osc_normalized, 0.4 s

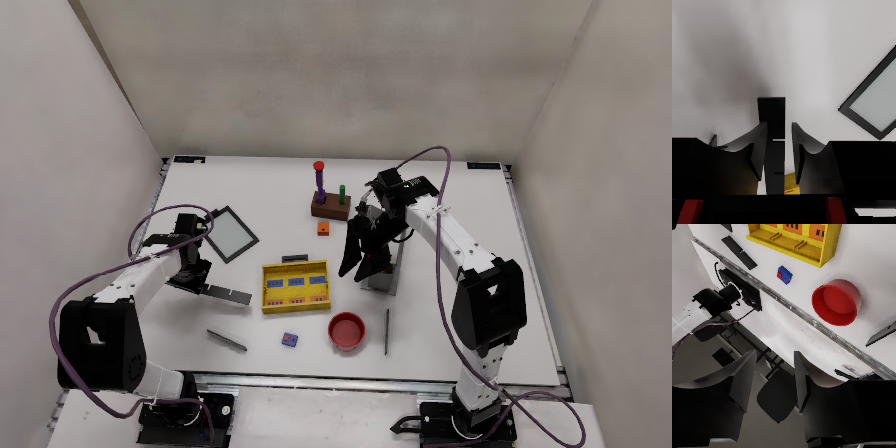R 265 -45 198, -20 63 -75, 2 -77 -64, 38. L 275 339 75, 16 40 -90, 98 -19 9, 27. Camera -127 -36 968, 56 3 -83, 4 -100 -1

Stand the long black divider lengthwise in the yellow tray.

[0.199, 0.209, -0.087, 0.135, -0.464, 0.414, 0.44, 0.143, -0.424, 0.196, 0.029, -0.555, -0.144, 1.00]
